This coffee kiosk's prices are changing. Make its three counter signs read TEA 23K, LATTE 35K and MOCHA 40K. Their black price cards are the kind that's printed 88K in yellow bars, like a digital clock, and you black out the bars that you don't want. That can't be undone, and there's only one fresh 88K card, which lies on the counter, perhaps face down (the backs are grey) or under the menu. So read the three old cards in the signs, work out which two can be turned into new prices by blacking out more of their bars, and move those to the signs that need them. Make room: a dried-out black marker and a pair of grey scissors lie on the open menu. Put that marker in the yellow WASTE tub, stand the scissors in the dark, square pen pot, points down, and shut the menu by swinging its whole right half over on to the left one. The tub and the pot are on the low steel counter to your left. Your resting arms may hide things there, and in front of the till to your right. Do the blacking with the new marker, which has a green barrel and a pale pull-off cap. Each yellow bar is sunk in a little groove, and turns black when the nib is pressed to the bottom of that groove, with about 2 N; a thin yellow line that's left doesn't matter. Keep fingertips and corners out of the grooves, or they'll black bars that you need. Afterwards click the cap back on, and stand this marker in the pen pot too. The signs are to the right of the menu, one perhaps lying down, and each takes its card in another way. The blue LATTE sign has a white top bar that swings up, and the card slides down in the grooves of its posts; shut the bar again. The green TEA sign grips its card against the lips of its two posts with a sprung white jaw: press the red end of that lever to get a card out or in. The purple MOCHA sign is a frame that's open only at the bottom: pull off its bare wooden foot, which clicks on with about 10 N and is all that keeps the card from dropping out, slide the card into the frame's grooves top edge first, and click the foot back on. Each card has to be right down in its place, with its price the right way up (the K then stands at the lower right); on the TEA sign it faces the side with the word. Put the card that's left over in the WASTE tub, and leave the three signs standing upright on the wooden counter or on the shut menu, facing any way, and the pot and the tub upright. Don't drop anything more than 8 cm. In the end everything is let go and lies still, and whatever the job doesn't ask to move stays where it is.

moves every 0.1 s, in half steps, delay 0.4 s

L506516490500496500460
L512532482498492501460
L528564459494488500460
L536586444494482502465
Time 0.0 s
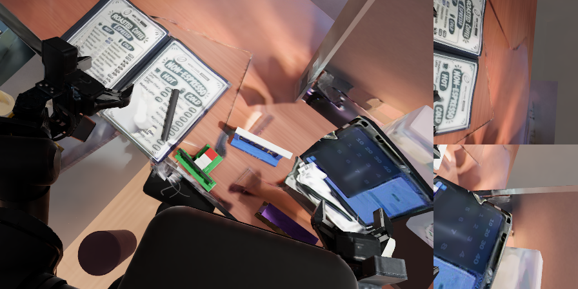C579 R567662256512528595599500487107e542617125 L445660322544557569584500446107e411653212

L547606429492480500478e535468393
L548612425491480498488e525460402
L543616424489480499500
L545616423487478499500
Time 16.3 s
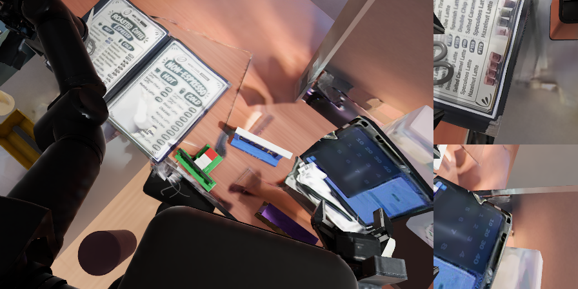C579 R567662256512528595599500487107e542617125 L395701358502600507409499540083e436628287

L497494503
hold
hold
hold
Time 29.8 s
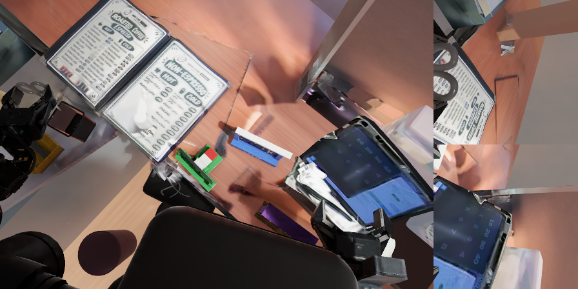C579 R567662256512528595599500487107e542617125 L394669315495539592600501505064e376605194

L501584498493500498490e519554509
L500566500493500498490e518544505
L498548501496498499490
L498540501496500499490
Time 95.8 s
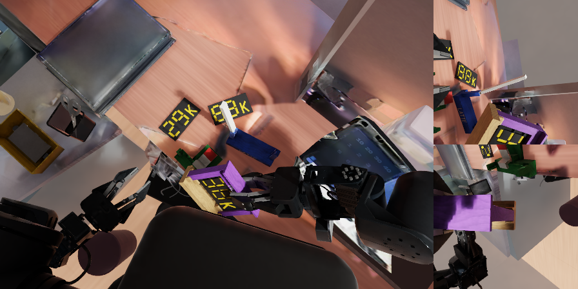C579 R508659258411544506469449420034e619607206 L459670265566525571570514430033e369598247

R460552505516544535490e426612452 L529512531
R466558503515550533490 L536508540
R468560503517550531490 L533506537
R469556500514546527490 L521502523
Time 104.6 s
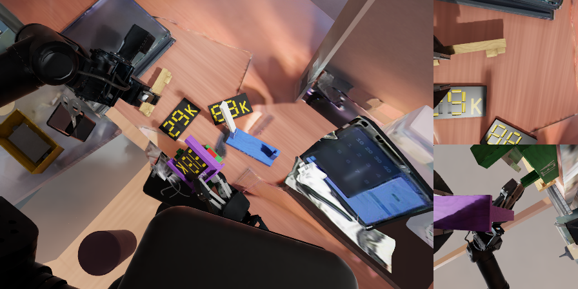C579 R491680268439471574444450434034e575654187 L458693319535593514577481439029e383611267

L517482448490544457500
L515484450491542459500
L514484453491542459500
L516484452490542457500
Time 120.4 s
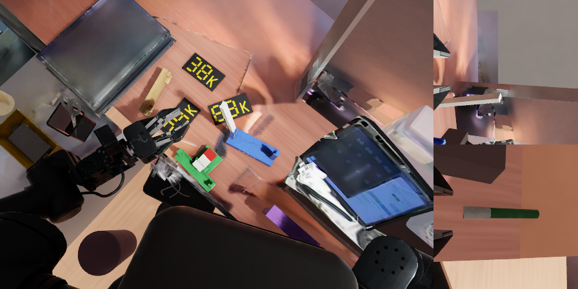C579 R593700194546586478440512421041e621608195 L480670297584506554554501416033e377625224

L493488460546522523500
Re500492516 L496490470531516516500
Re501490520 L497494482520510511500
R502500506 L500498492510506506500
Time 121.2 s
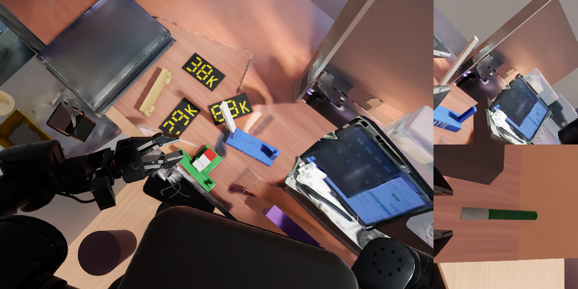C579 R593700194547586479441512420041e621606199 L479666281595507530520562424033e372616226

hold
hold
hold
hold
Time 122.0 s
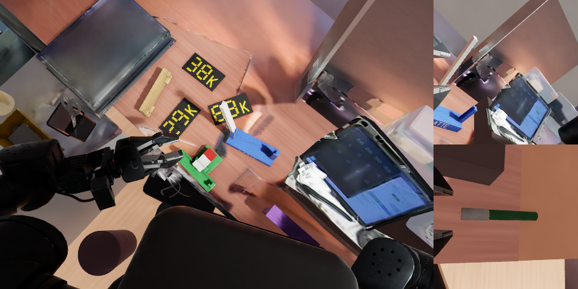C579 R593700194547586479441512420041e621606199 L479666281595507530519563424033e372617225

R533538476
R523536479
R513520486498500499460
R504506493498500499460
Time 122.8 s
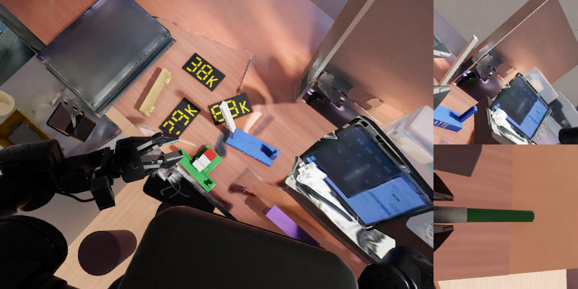C579 R603711190546586478440512421025e621606194 L479666281595507530519563424033e372617225

hold
hold
hold
hold
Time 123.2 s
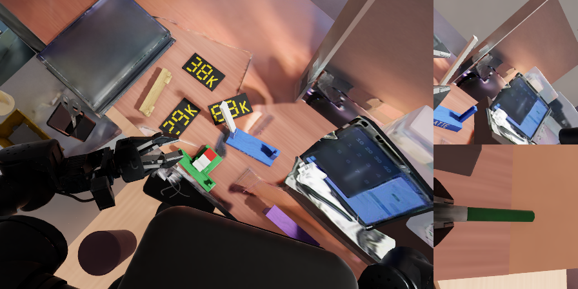C579 R603711189546586478440512421021e621606195 L479666281595507530519563424033e372617225

R499480498
R500460500
R493432506501506502490
R485414514501510504490
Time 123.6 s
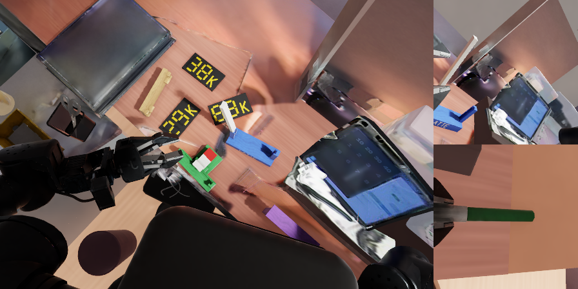C579 R603711189546586478440511421021e621605195 L479666281595507530519563424033e372617225

R456414535502526514490
R431418550501542525490
R421426574506546528490
R417432581508546529490
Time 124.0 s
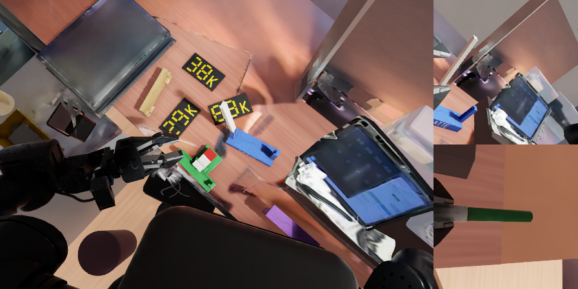C579 R601701188544586475438510422021e623601191 L479666281595507530519563424033e372617225

R414440588512542530490
R416446594519538530490
R417448598521534530490
R419450597523532529490
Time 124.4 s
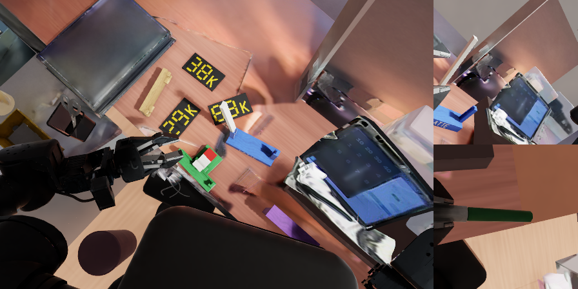C579 R586685197519591464418495443021e624594188 L479666281595507530519563424033e372617225

R418454600524528529490
R418454600526526528490
R418454600526526528490
R417454598526526528490
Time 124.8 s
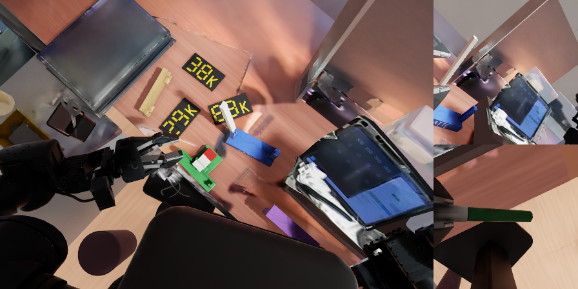C579 R567674215489596473408480467021e624590189 L479666281595507530519563424033e372617225

R417458598524526529490
R417460598525528530490
R418468595524534535490e498526509
R417474591523536539490e496536507
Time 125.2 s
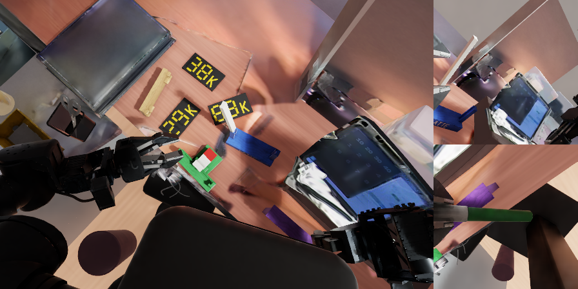C579 R550665236465594496408465482020e624589191 L479666281595507530519563424033e372617225

R424490577518538543490
R431498567514540544490
R445512555510542545490
R450522543508540545490
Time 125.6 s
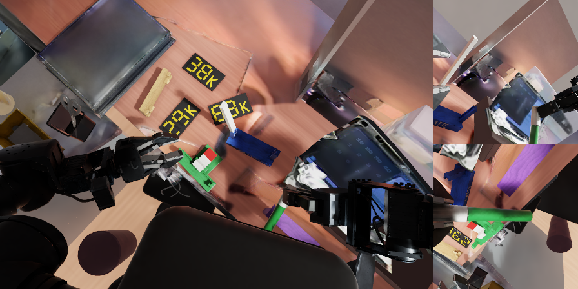C579 R534657258447581524415447495020e624591194 L479666281595507530519563424033e372617225

R458532535505540546490
R462536533503540547490
R467538530502536543490
R466534526503534541490
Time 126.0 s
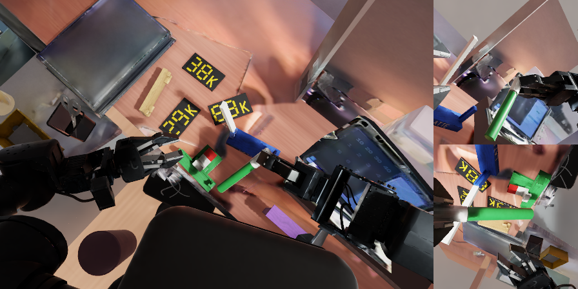C579 R523656275437557553437423509020e622601196 L479666281595507530519563424033e372617225

R474526518502524529490e462574504
R477520506499512519490e470552498
R491506505500506508490
R494502500
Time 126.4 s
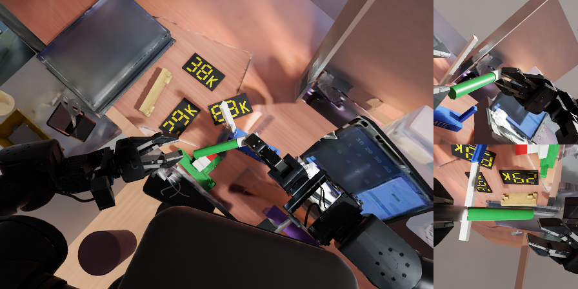C579 R517661285441534574469407518020e617615200 L479666281595507530519563424033e372617225

hold
hold
hold
hold
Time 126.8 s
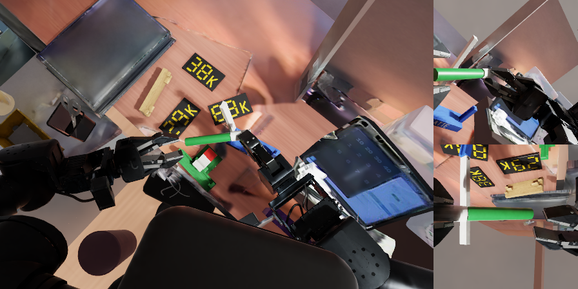C579 R514664287445527579481404520020e613624201 L479666281595507530519563424033e372617225

L518506505501500496500
L536512511502502493500
L550508517502502493500
L558502521
L551500519
L543496513
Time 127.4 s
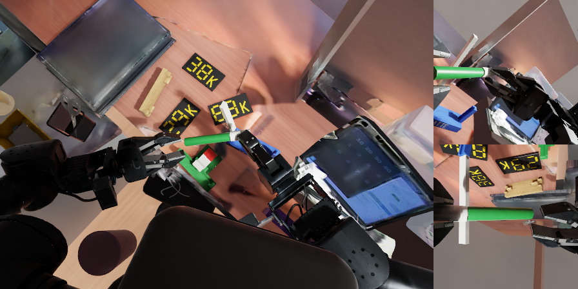C579 R514664286445527579481404520020e612624201 L481667282595506529519563424033e374620225

L523496508500502500467
L509494502499502498467
L502498501500500500478
L502500499500500500481
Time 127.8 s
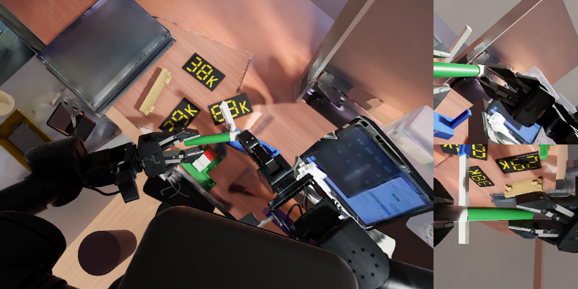C579 R514664286445527579481404520020e612624201 L491669285596504529520563425033e379629225

L502500499500500500481
L502500499500500500481
hold
hold
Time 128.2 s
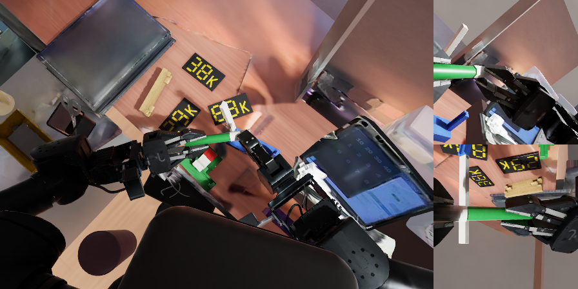C579 R514664287445527579481404520020e612624201 L493668286596504528520562424019e380630226

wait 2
L489500499
L481504497
L457510495
R507502504 L437518497
R507502502 L439518498
L448514500
L471508502
L488504503
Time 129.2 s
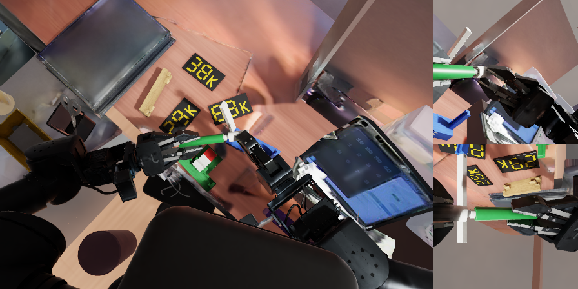C579 R513663286444527579481404519020e612624201 L488669285596503528520563425019e379628226

L497500503
L497500503
L497498503
L497498503
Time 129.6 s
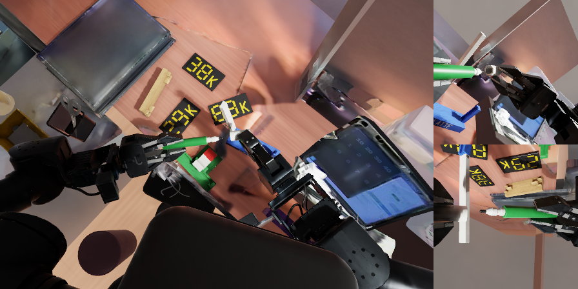C579 R514663287445527579481404519020e612624201 L480671284596504528519563424019e376624227

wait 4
L479492500
L458484497502502501490
L465496508515514523490
L480508518526526541490
L493504527534532547490
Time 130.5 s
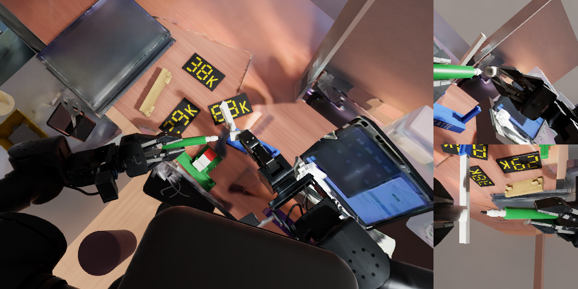C579 R514663287445527579481404519020e612624201 L479670284596504529520562424019e375622227

L496508530534532547490
L498506530534532547490
L498506532536532546490
L500504531536532546490
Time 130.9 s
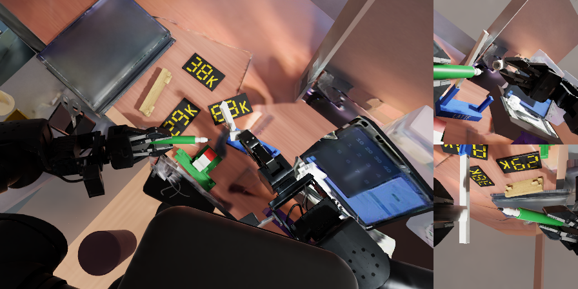C579 R514663287445527579481404519020e612624201 L473671286596519518498573432019e371613234

L501504533536532546490
L502504531534534547490
L501502535536532546490
L509496539536532542490
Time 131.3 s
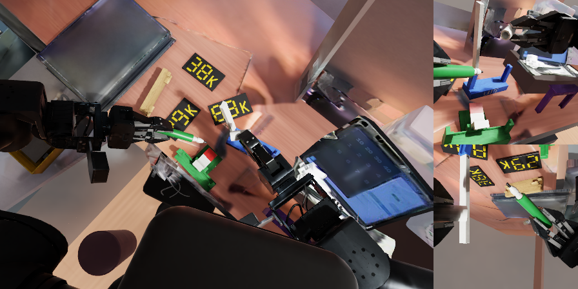C579 R514663287445527579481404519020e612624201 L472674292587550505457579456019e370603246

L508496537535532542490
L511498539535532542490
L511498539535532542490
L510498537535532542490
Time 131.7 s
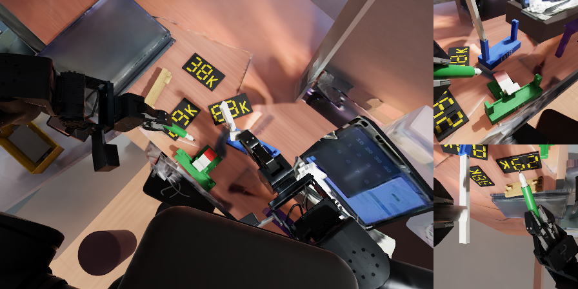C579 R514663287445527579481404519020e612624201 L469677298563577501423563488019e373604253

L506500538535532542490
L507506533531530537490
L508510529526526534490
L506522515514514521490
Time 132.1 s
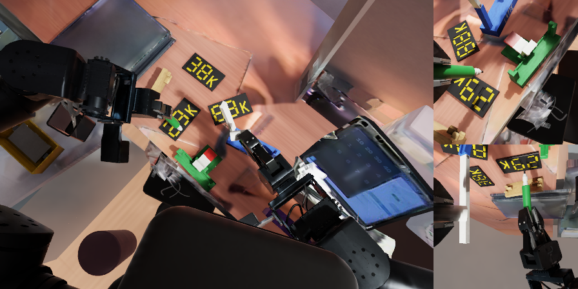C579 R514663287445527579481404519020e612624201 L468679304535593510407532519019e380617259

L510532506505506505490
L502524499
L501510496
hold
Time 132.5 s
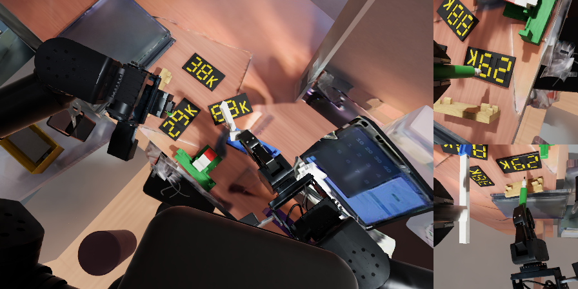C579 R514663287445527579481404519020e612624201 L468682310512596525409501541019e389624266

hold
hold
L502510501
L502518501
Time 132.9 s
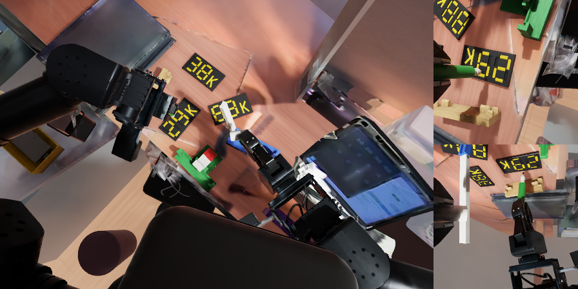C579 R514663287445527579481404519020e612624201 L469685311512596526409500542019e391625266

L501520498
L501516498
L501516498
L499520498
L499514498
L499506498
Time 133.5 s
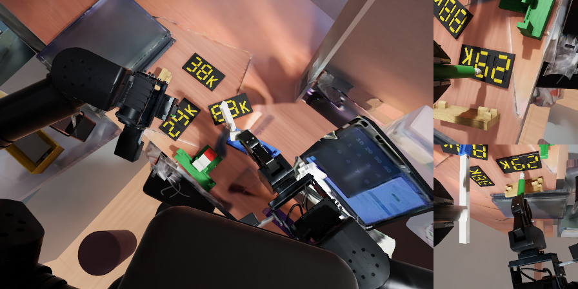C579 R514663287445527579481404519020e612624201 L469688311512596526409500542019e391627265

L499492496
L499476496
L498458501
L499450504
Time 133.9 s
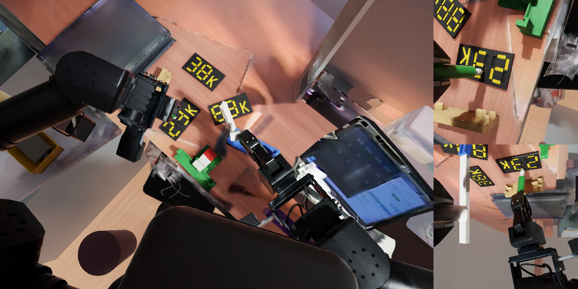C579 R514663287445527579481404519020e612624201 L470690311512596527409500542019e392627265

L500468506
L501488504
hold
hold
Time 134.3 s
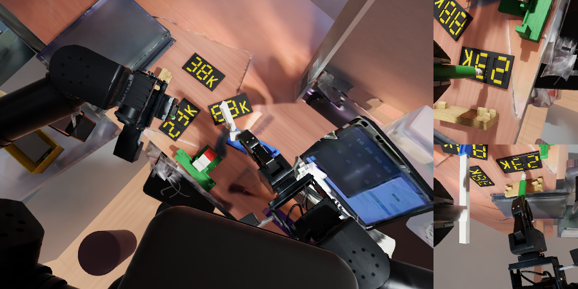C579 R514663287445527579481404519020e612624201 L469685310512596525409500542019e391626266

L507496519500498500490
L515496537500494500490
L533494574501490498490
L544492600503486497490
L553488616504484499490
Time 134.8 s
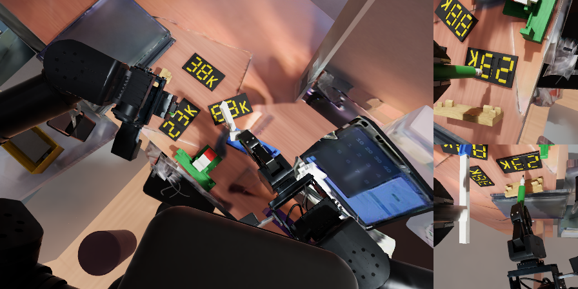C579 R514663287445527579481404519020e612624201 L469682311512596526409500542019e392625267

L554488620504484499490
L548494605503486497490
L539500587501488498490
L521516546500494500490
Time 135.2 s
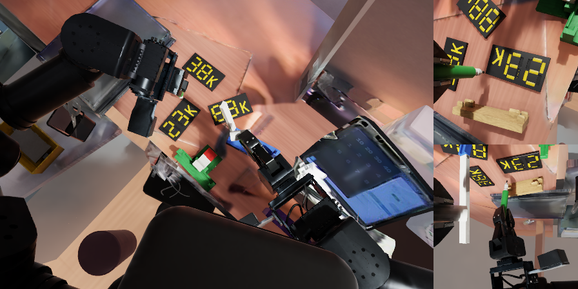C579 R514663287445527579481404519020e612624201 L476682326510596527406500535019e402628274

L511524516
L500520500
L501510498
hold
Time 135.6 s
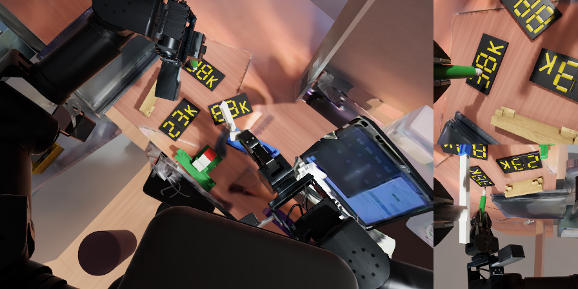C579 R514663287445527579481404519020e612624201 L484682345509595530404501526019e416628283

hold
hold
L502510501
L505520503
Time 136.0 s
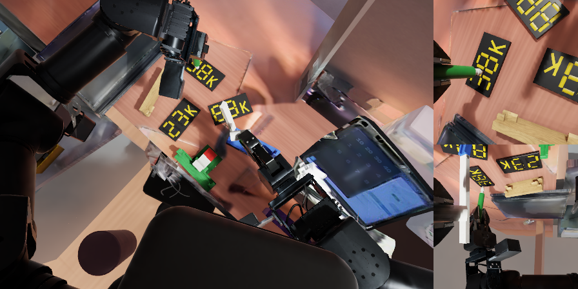C579 R514663287445527579481404519020e612624201 L485685346508595530403500526019e418628284

L502520501
L501516498
L499516498
L499520498
L500514500
L499506498
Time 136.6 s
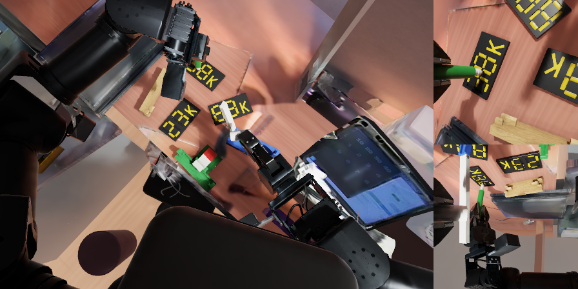C579 R514663287445527579481404519020e612624201 L485688347508595530403500526019e419629284

L499490496
L499476496
L534472501
L566476507
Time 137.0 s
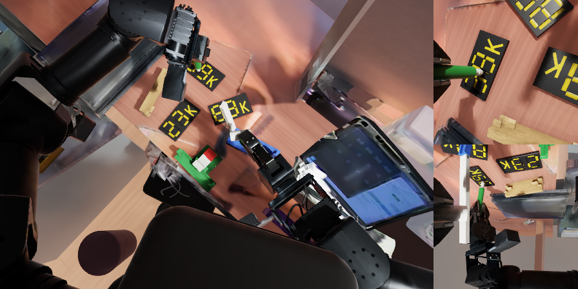C579 R514663287445527579481404519020e612624201 L485690347509595530403501526019e420629284

L554494502
L519506503
L497508505
L500502500
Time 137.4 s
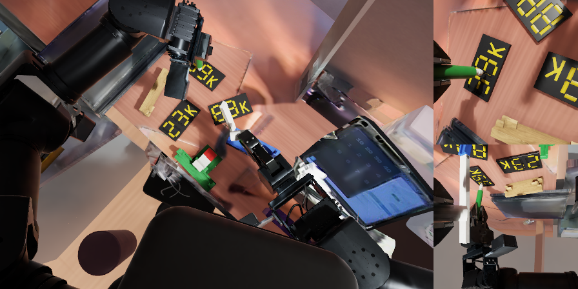C579 R514663287445527579481404519020e612624201 L489686347508595530403500526019e421629284

hold
hold
L503506503
L504512505
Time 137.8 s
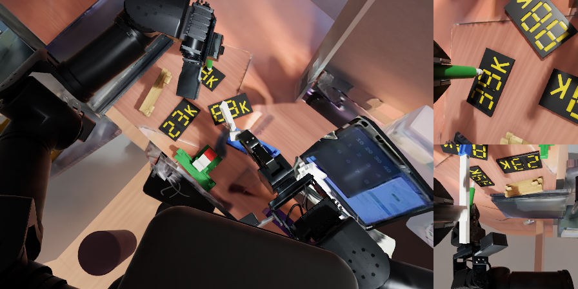C579 R514663287445527579481404519020e612624201 L493687347508595530403500526019e426629286

L501518504
L501518502
L500512500
L499506498
L499490498
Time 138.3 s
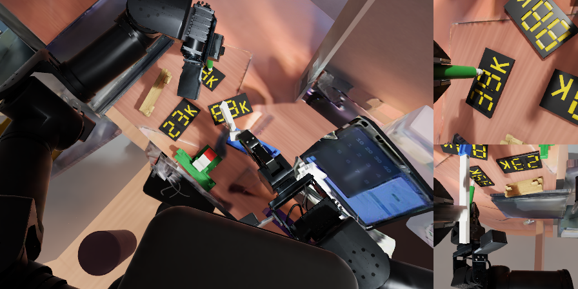C579 R514663287445527579481404519020e612624201 L494689347508595530403500526019e426629286

L499476498
L500458500
L501450504
L501468504
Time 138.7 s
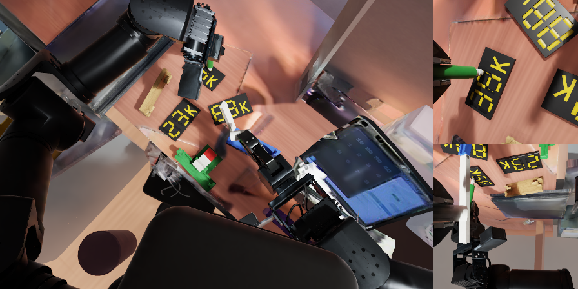C579 R514663287445527579481404519020e612624201 L494690348508595530403500526019e427629286

L501486504
hold
hold
hold
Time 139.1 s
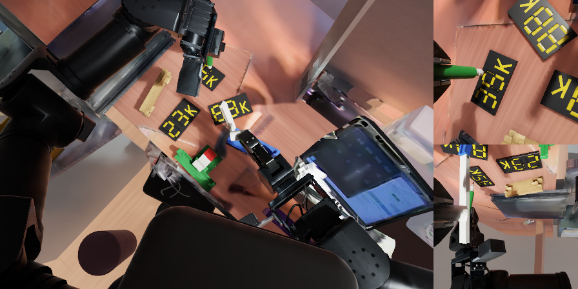C579 R514663287445527579481404519020e612624201 L494683347508595529403500526019e426628287

hold
L500498494500510500490
L503498487500520500490
L504498476502540499490
L507496465501554498490
L504494462502560499490
L506494461502560499490
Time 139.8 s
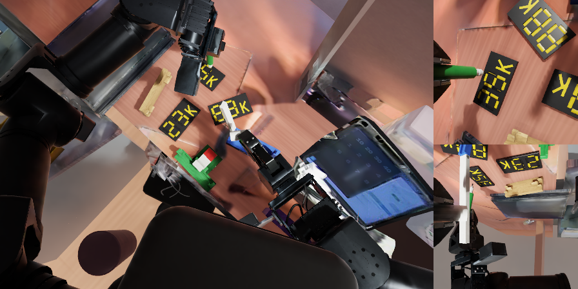C579 R514663287445527579481404519020e612624201 L494682346510595529405501531019e426627287

L507494459502562499490
L509492458502562499490e468448519
L507492465502550499490e468440519
L499496480505538503490
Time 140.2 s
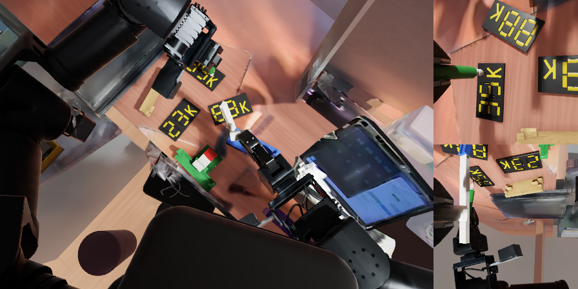C579 R514663287445527579481404519020e612624201 L496682339522595523424502565019e422623289

L500498479502532501490
L504498476502532499490
L504498470502544499490e478450510
L505498459502558499490e478442510
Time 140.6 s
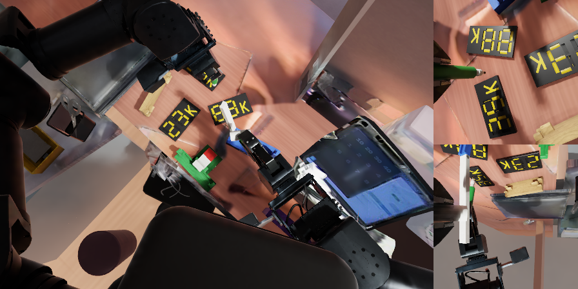C579 R514663287445527579481404519020e612624201 L497681331531594513454502589019e418615292

L500502463502556501490
L501508465502548501490
L499522480502526501490
L498534492500508500490
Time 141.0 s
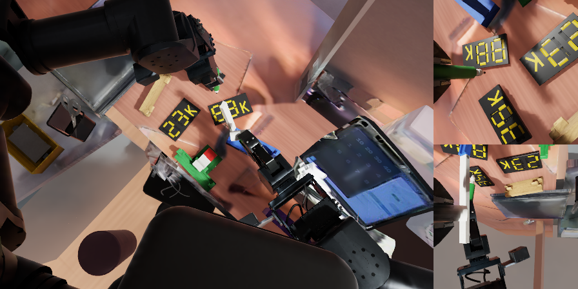C579 R514663287445527579481404519020e612624201 L499680326535594504482502598019e414608293

L498524499
L497512497
hold
hold
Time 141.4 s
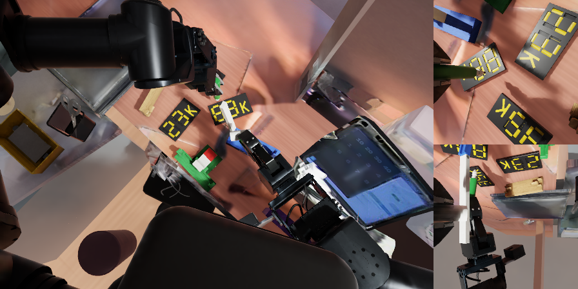C579 R514663287445527579481404519020e612624201 L499682321535594497508500600019e412602294

L498512494
L495522491
L496524493
L497518497
L500518500
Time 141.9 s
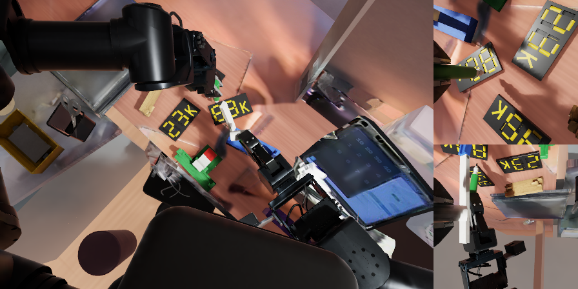C579 R514663287445527579481404519020e612624201 L499685320535594496508501600019e412603294

L499522498
L499516498
L499508498
L498492499
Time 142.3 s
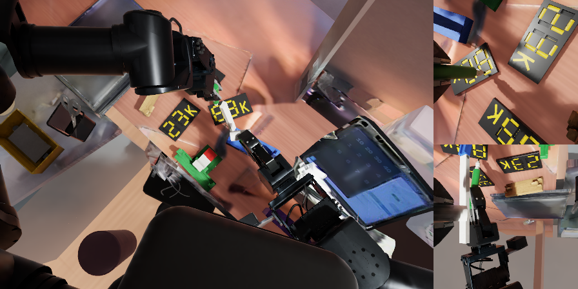C579 R514663287445527579481404519020e612624201 L499688319535594496509501600019e412605293

L495476497
L499470482
L502472468
L502488456
